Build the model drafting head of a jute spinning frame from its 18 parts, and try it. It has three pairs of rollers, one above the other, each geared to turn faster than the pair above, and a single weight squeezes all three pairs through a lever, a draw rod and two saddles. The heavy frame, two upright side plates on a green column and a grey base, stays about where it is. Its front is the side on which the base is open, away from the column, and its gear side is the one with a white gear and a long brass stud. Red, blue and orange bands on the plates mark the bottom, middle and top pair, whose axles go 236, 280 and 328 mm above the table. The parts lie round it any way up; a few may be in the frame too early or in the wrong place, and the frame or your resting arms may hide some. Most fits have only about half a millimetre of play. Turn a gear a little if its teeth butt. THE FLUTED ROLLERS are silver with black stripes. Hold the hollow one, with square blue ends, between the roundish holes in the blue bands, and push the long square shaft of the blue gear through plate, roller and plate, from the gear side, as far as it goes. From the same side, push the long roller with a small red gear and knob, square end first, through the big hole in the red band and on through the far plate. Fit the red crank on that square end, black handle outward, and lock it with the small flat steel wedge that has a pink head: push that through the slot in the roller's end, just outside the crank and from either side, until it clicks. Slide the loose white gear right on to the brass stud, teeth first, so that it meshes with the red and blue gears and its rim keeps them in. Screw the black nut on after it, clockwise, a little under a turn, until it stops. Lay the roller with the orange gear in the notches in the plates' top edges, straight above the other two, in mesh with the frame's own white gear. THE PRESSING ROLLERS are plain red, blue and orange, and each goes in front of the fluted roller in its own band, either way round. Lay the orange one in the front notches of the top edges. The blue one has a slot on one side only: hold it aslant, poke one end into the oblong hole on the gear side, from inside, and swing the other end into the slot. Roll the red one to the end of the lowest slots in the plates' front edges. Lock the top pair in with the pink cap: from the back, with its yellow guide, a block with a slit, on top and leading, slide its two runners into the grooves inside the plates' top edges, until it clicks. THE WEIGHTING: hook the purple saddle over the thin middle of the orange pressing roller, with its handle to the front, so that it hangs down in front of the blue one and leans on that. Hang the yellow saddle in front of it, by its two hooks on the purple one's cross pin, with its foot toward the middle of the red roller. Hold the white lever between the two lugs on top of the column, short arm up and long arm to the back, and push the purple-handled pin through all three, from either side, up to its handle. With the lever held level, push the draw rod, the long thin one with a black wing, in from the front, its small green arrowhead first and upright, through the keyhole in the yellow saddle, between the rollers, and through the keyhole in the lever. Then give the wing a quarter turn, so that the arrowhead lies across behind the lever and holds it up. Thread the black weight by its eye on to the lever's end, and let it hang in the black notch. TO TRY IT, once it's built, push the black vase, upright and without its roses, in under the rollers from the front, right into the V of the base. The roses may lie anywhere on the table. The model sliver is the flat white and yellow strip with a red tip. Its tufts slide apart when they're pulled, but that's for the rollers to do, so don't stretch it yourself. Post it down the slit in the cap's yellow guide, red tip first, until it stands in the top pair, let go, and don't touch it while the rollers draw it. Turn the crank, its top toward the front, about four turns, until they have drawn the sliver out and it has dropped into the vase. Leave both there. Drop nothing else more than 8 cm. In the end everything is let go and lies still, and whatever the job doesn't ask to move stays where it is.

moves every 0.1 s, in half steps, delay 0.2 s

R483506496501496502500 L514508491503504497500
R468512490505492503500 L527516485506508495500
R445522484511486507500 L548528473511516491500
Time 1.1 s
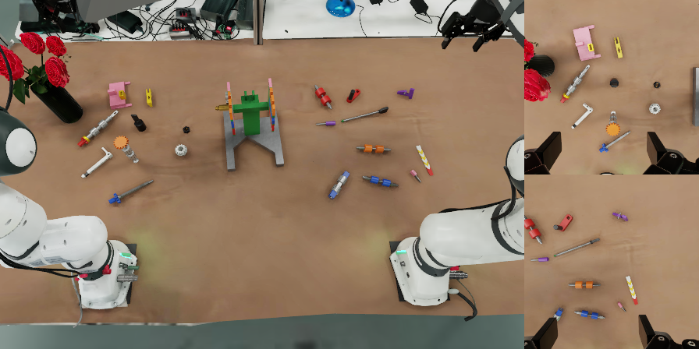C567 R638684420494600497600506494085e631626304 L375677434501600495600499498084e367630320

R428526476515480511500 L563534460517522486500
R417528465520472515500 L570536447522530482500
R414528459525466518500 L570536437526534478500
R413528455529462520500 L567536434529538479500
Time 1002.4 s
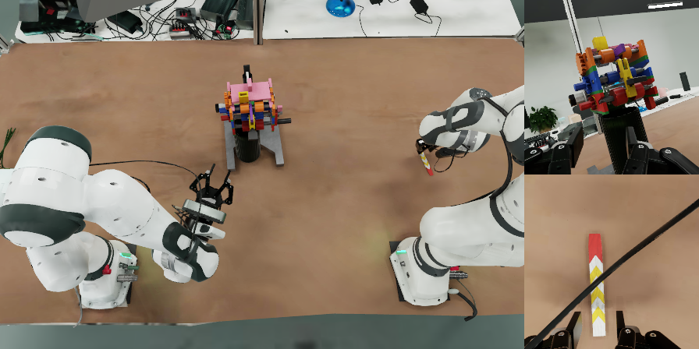C567 R654786393500600501402500478040e638631321 L468739358538485591591527467045e404635304

R504498499 L496502501
R504498499 L496502501
R503498500 L496502501
L496502501
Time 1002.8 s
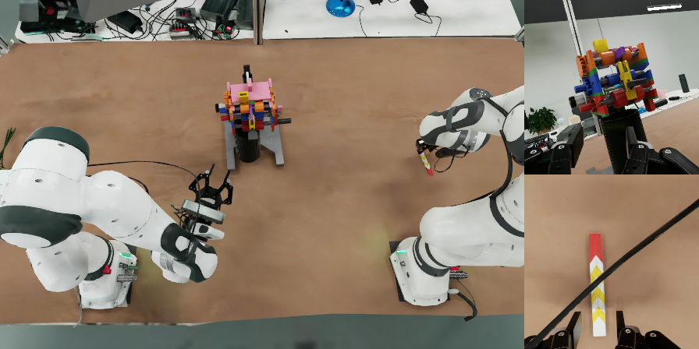C567 R655786393500600501402500478040e638631321 L467738358538485591591526467045e403635303

L496502501
L496502501
L496502501
L496502501
L496502501
R500504500499500498494 L496502501
R500510500499500498494
R499518498498502501494
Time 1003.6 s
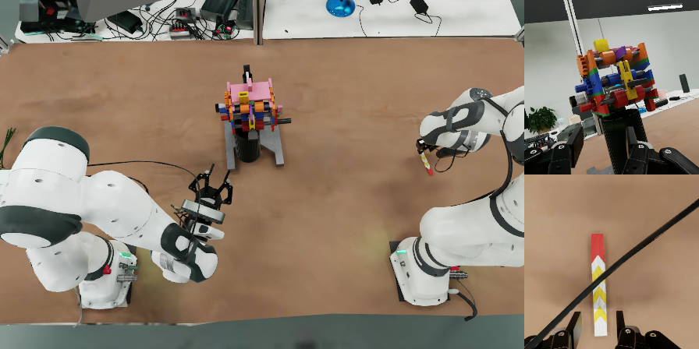C567 R655786393500600501403501477040e638631322 L467738358537485592591526467045e403635303

R497522500
R498520501
R497520503
R498520504
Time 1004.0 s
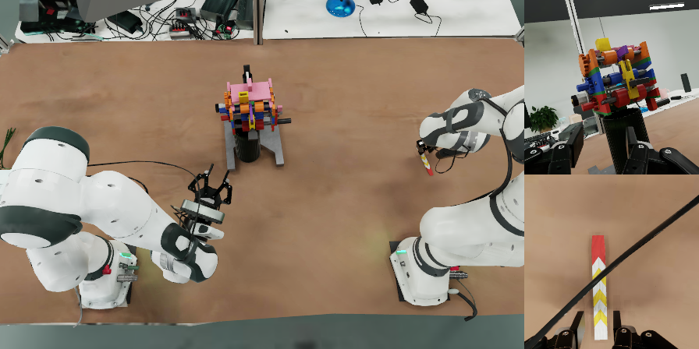C567 R655788392501600500403501477034e638632323 L467738358537485592591526468045e403635303

R498520504
R498520501e489510525
R498516501e488508520
R495510504
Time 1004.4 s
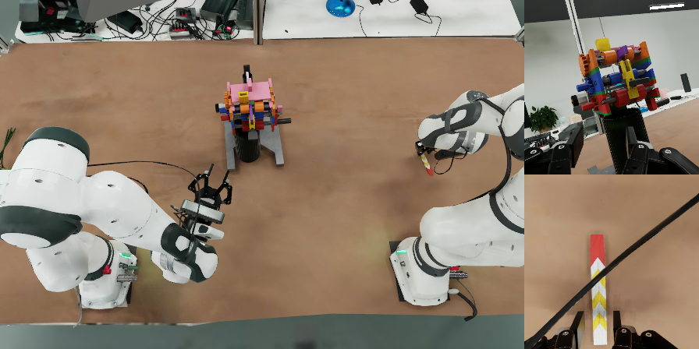C567 R655790392501600500403501478034e639633325 L467738358537485592591526468045e403635303

R491506505
R491502505
R493502504
R494502502
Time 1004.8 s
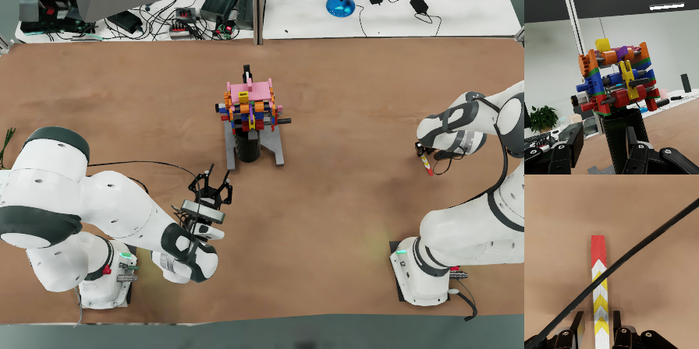C567 R656791392501600500402501478034e638633327 L467738358537485592591526468045e403635303

R494502502
R493504501
R493504501
R491504502
R491504502
R491504502
R491504502
R491504502
R494502502
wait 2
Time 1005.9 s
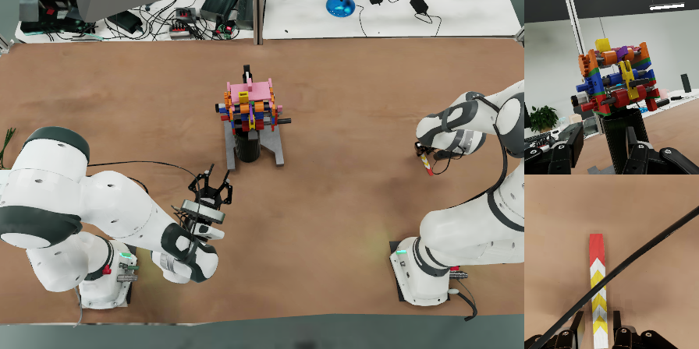C567 R655791392500600500402500478034e638633327 L467738358537485592591526468045e403635303

hold
hold
R500500500500500500466
R500500500500500500466
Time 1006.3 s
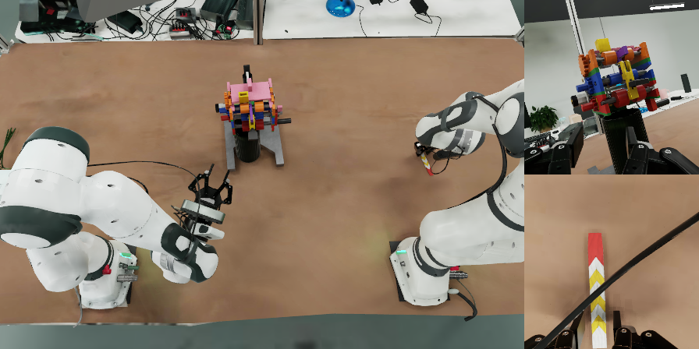C567 R655791393500600500402500478034e637633327 L467738358537485592591526468044e403635303

R500500500500500500467
R500500500500500500482
hold
hold
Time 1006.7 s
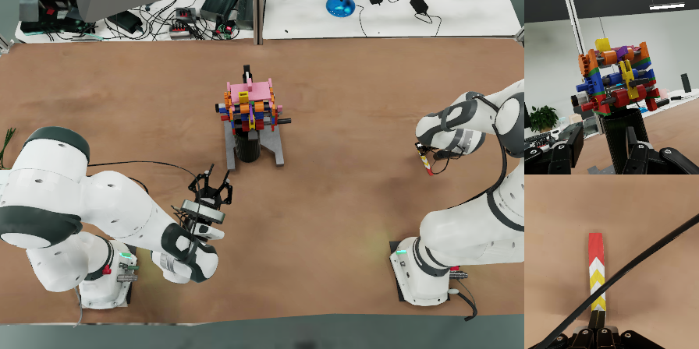C567 R655791393500600500402500478000e637633327 L467738358537485592591526468044e404635303

hold
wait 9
R500500500500500500532
R500500500500500500532
R500500500500500500531
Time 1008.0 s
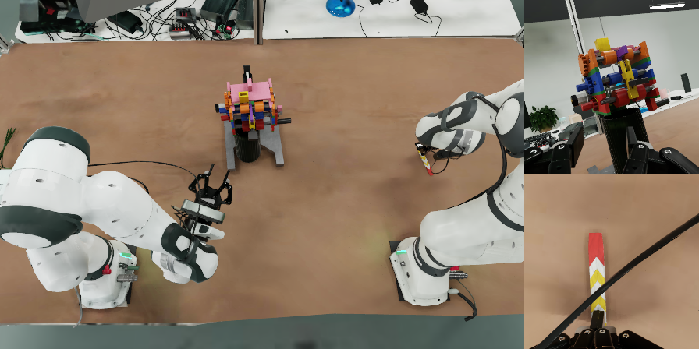C567 R655791393500600500402500478001e637633327 L467738358537485592591526468044e404635303

R500500500500500500519
R500500500500500500507
hold
hold
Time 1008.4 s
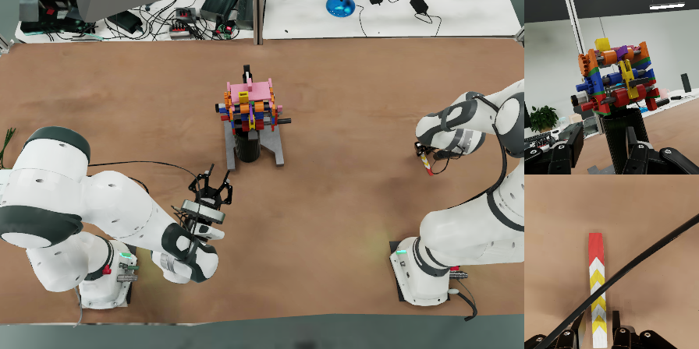C567 R655791393500600500402500478032e637634327 L467738358537485592591526468044e404635303

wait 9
R500504500
R500506500
R500508500
R500508500
R498506501
hold
hold
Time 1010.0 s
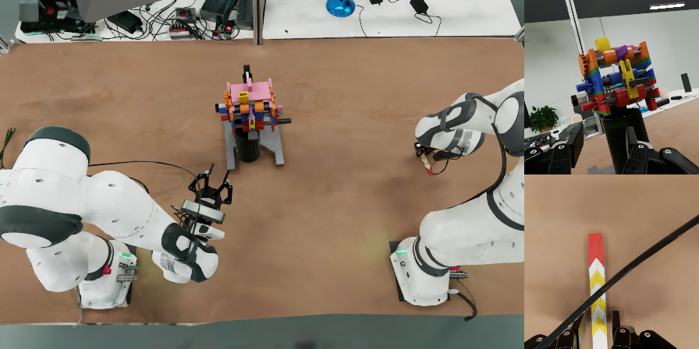C567 R655792392500600500402500478032e637634328 L467738358537485592591526468044e404635303

hold
hold
hold
R499500498500500500468
R499500498500500500468
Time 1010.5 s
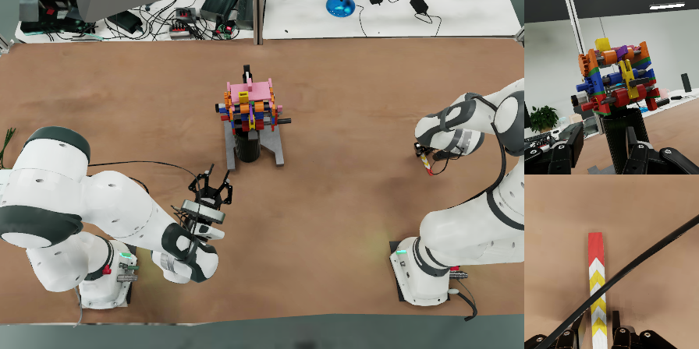C567 R655792393500600500402500478032e637634328 L467738358537485592591526468044e404635303

R499500498500500500469
R499496496500500500484
R499496496500500500486
R499496496500500500486
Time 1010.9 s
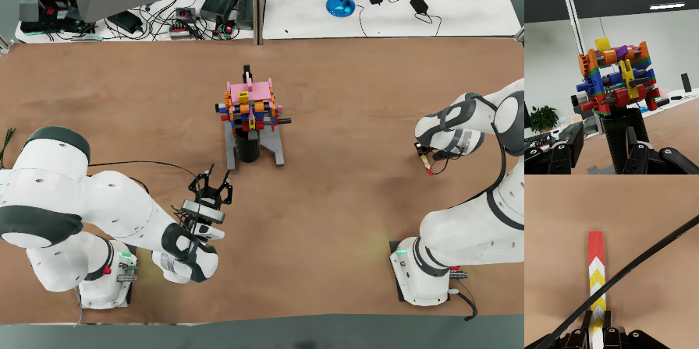C567 R655792393500600500402500478015e637634328 L467738358537485592591526468044e404635303

R499496496500500500486
R499496496
R499496496
R499496496
R499496496
R499496496
R499496496
R499496496
R499496496
R500496497
R500496497
R500496497
R500496497
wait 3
R500490500
R500482500
R502472499
R500462497
R501456494
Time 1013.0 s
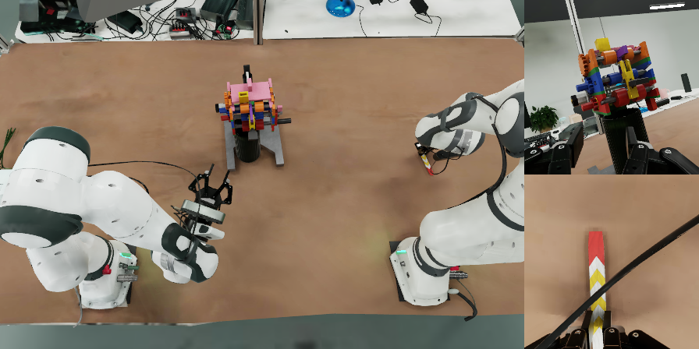C567 R655790393500600501402501478015e637633326 L467738358537485592591526468044e404635303

R501450494
R501462494
R502476493
R502490493
